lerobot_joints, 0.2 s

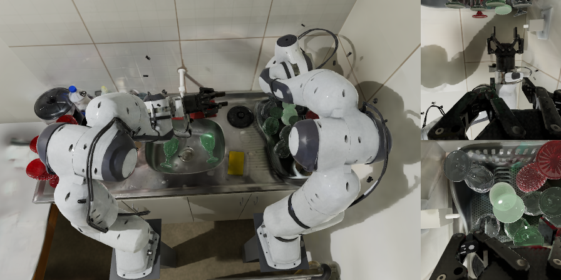R joints 9 4 -13 -123 -20 128 -84, 553 -398 230, 3 -29 -96, -100 -1 -3, 81. L joints -24 6 6 -136 -111 105 142, 480 -89 322, 14 -99 0, 99 14 -1, 45. Camera -153 5 1174, 46 -3 -89, -5 -100 0
{"right_j1.pos": 8.7, "right_j2.pos": 3.8, "right_j3.pos": -12.8, "right_j4.pos": -123.2, "right_j5.pos": -20.2, "right_j6.pos": 128.2, "right_j7.pos": -83.7, "right_grip.pos": 92, "left_j1.pos": -24.3, "left_j2.pos": 5.9, "left_j3.pos": 5.5, "left_j4.pos": -136.1, "left_j5.pos": -111.4, "left_j6.pos": 105.2, "left_j7.pos": 142.3, "left_grip.pos": 51}

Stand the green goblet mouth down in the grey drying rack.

{"right_j1.pos": 9.0, "right_j2.pos": 2.7, "right_j3.pos": -12.4, "right_j4.pos": -122.2, "right_j5.pos": -19.6, "right_j6.pos": 125.7, "right_j7.pos": -84.0, "right_grip.pos": 92, "left_j1.pos": -24.3, "left_j2.pos": 5.9, "left_j3.pos": 5.5, "left_j4.pos": -136.1, "left_j5.pos": -111.4, "left_j6.pos": 105.2, "left_j7.pos": 142.3, "left_grip.pos": 51}
